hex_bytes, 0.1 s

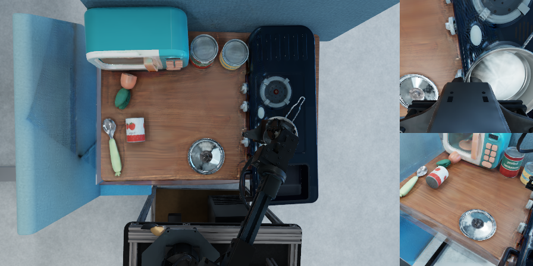R 183 643 -30, 0 100 0, 100 0 -9, 8. Camera 743, 6 100 -4, 100 -6 0

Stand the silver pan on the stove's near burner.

7F2818815800800800FFF
